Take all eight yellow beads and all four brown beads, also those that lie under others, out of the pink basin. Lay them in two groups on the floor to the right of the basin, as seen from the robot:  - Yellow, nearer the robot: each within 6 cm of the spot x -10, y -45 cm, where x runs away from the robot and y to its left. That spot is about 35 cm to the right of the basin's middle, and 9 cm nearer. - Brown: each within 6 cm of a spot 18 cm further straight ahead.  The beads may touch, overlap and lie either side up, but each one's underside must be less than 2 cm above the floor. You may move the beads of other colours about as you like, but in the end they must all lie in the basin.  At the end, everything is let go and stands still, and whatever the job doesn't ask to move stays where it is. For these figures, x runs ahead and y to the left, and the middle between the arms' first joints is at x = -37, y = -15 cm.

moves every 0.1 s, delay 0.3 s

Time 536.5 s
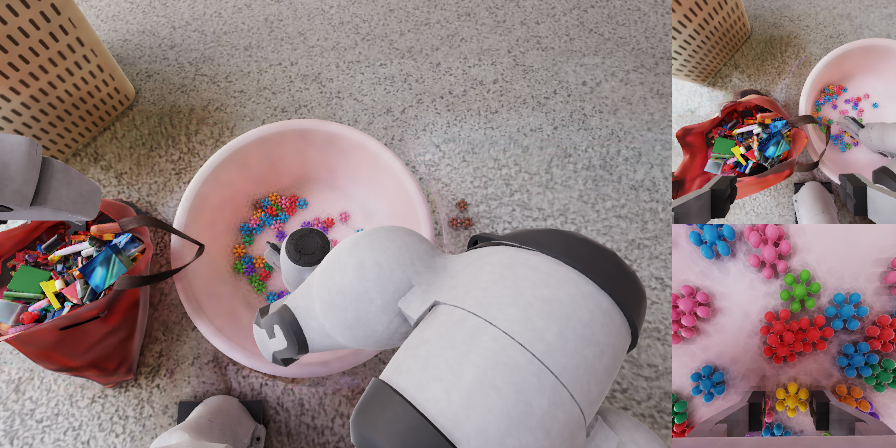C574 R481716275490599489577500436033e526568246 L410611284498600500600502501077e442558168

R501503498
R501503498
R501503498
R501503498
R501503498
R499503499500500500506
R497504501500500500506
R496504502500500500517
R495503503499501500514
R495504504499501500523
R495504505499501499515
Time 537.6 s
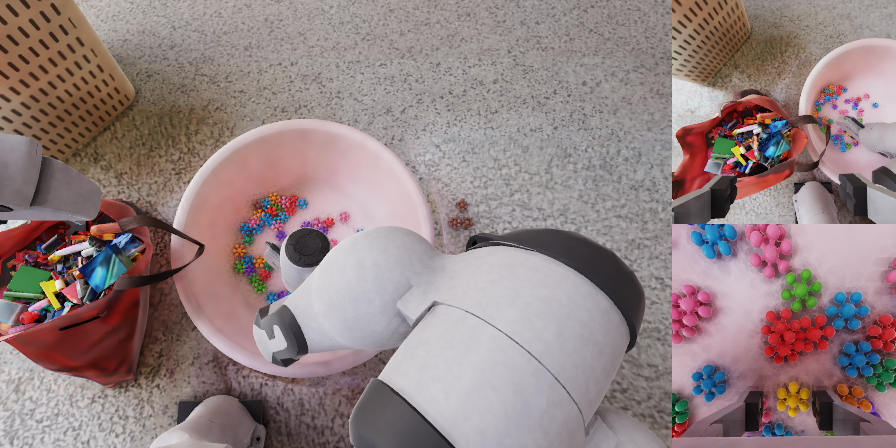C574 R481716275490599489577501436040e526568246 L410611284498600500600502501077e442558168

R496504504499500499521
R498503503499500499511
R500493502498500499507
R502483503
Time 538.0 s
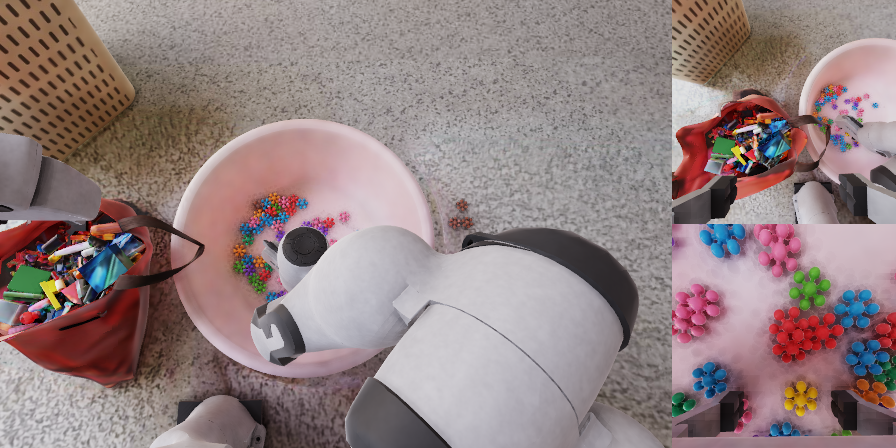C574 R479716276490599490576501435068e525568246 L410611284498600500600502501077e442558168

R507471501
R512460499
R514456498500500500495
R516454498500499500495
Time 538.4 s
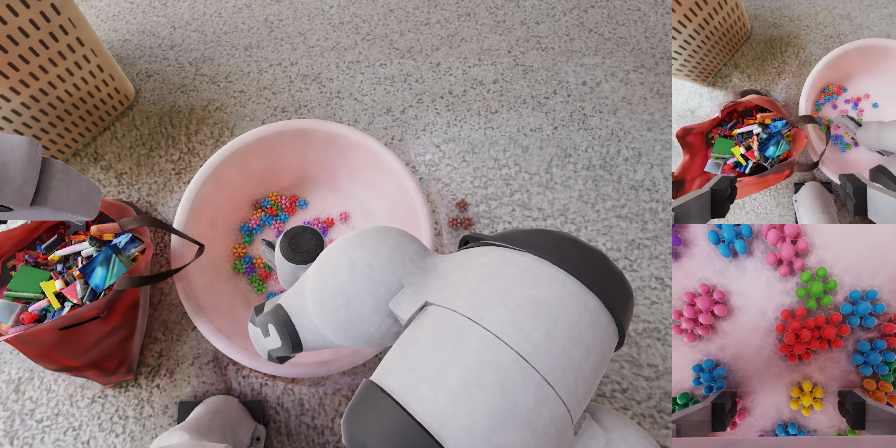C574 R479716276490599489576501435077e525568245 L410611284498600500600502501077e442558168

R517463496501499500493
R516472494500498500493
R514479494500498500495
R513484494500498500493
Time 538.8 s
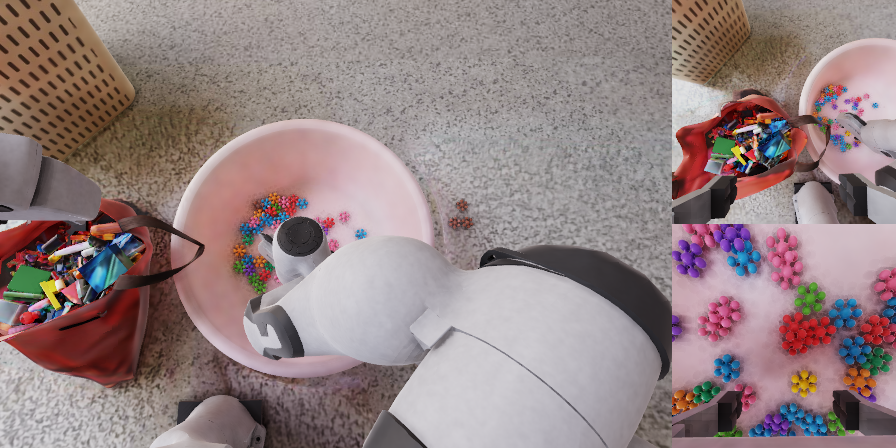C574 R479708277490599488575500434069e528564241 L410611284498600500600502501077e442558168

R512485495500498500493
R511485496500498500493
R510485498501498500496
R506485500501498500493
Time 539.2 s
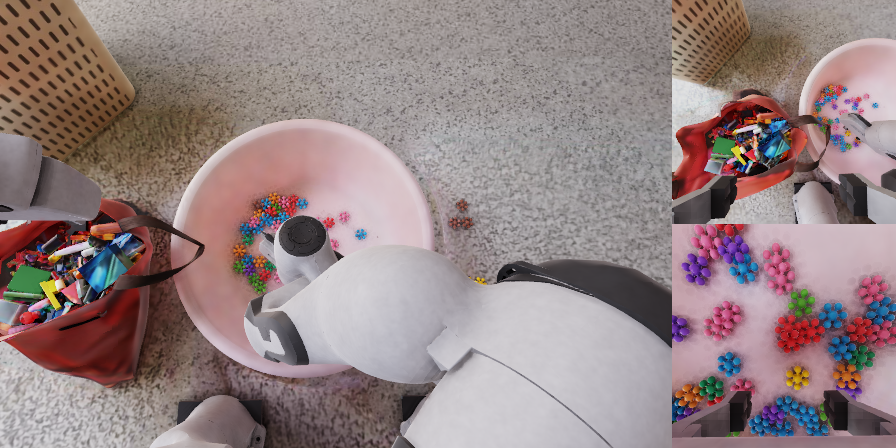C574 R480707276490599488575500434051e530562238 L410611284498600500600502501077e442558168

R502488502502499501507
R499492502
R498497501
R498501501
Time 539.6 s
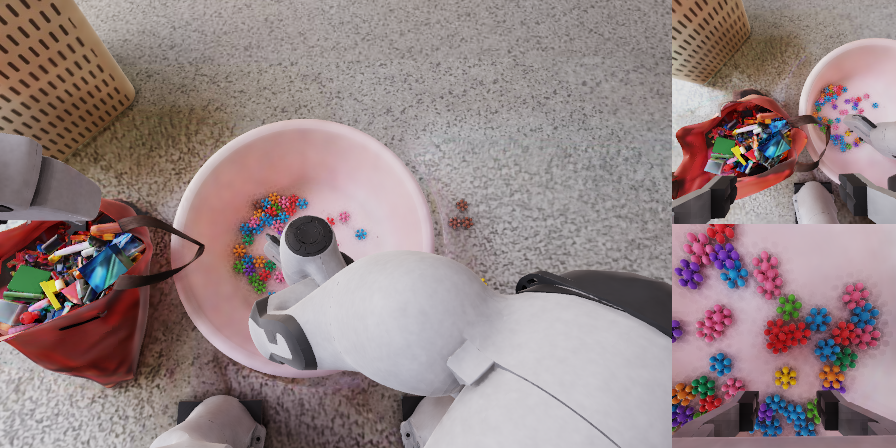C574 R483705275491599488576499435045e532561236 L410611284498600500600502501077e442558168

R499503501
R499504501
R499504501
R499504501
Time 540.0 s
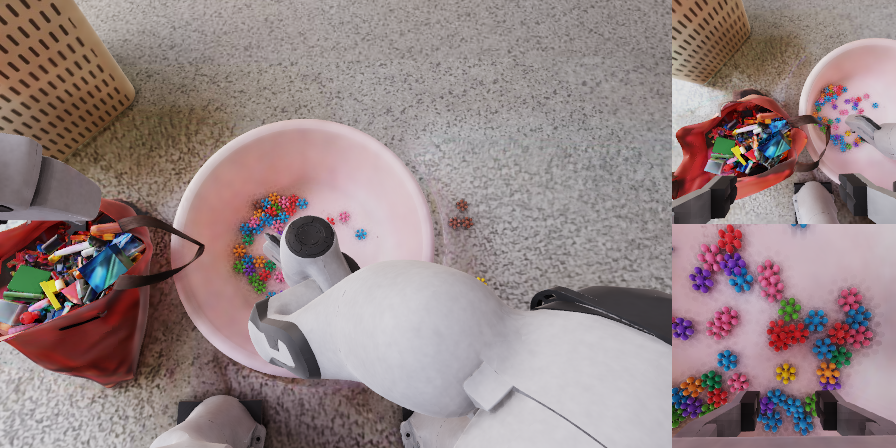C574 R483702275490599489576500435042e533559234 L410611284498600500600502501077e442558168

R499504501
R499504501
R499504501
R499503501
R498503502
R498502503
R498501503
R498500503
R498500503
R498500502
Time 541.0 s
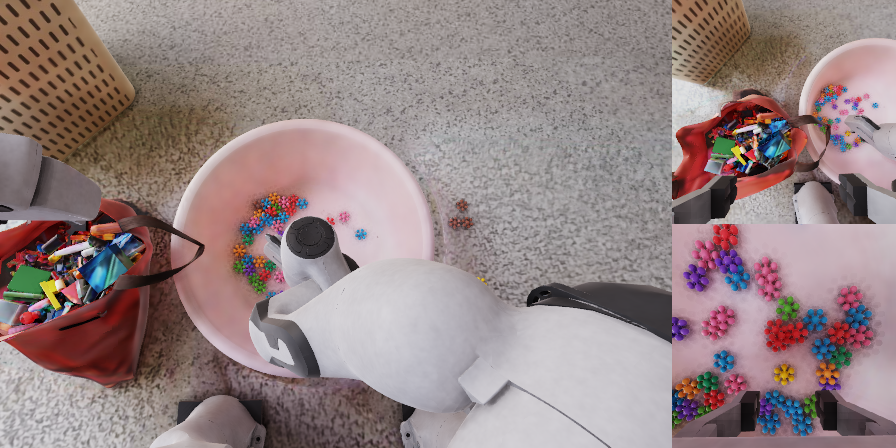C574 R483703275490599489576500435042e533560235 L410611284498600500600502501077e442558168

hold
hold
hold
hold
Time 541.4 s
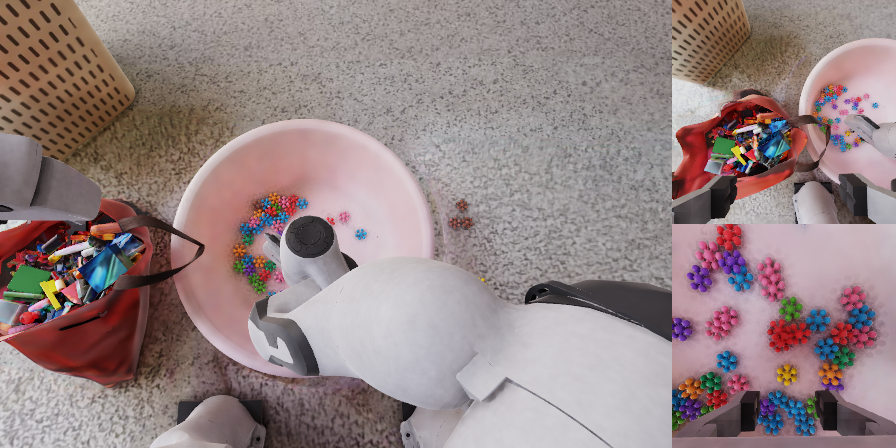C574 R482703276490599489576500435042e533560235 L410611284498600500600502501077e442558168

hold
R499508497500495499495
R498516494500491499495
R497525494500492499495
R496532494500495499500
R496530495500497499500
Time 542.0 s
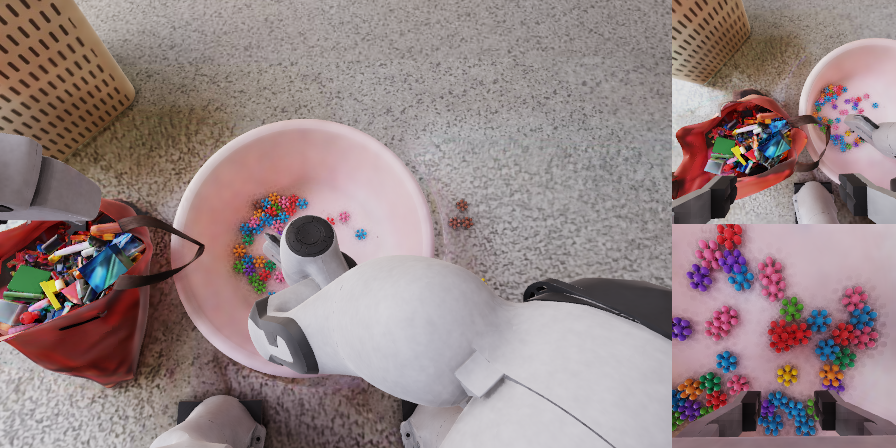C574 R483704276490599488577500436037e532561236 L410611284498600500600502501077e442558168

R495527497
R496519498
R496512500
R496507500
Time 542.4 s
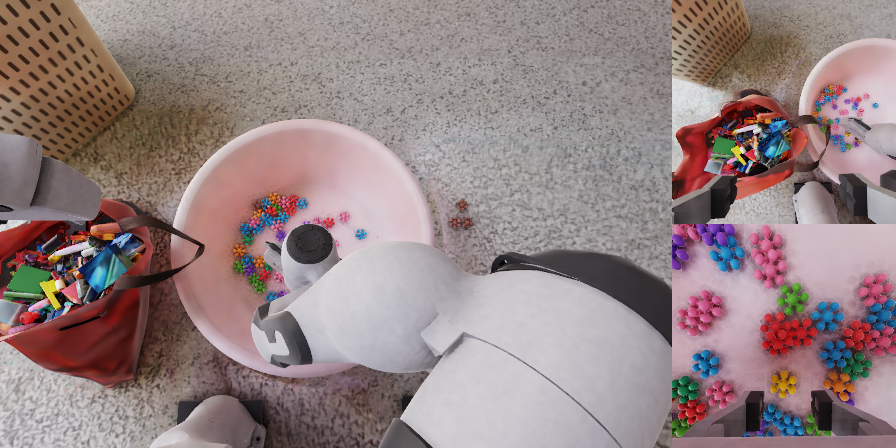C574 R482712274491599487579500439036e529564241 L410611284498600500600502501077e442558168

R497504500
R497501499
R497500499
R498499499
